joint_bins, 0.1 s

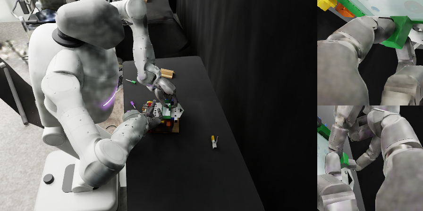R joints 90 -62 -33 123 15 -28 5, 336 -27 200, 19 98 -1, -29 7 95, 48, tips -51 -67 200, -48 -125 200, -24 -78 97, -5 -82 91, 16 -87 80. L joints 104 -23 -53 100 -53 -48 -14, 417 6 141, 6 -52 -85, 100 0 7, 8, tips -40 86 191, -41 103 193, -25 77 99, -5 79 94, 14 83 85. Camera 259 -829 1058, 8 68 -73, 99 -12 0

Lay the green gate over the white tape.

128 128 128 128 128 128 128 136 128 128 128 128 128 128 128 128 128 128 128 128 128 128 128 128 127 128 128 128 128 128 0 128 128 128 128 128 128 128 128 128 128 128 128 128 128 128
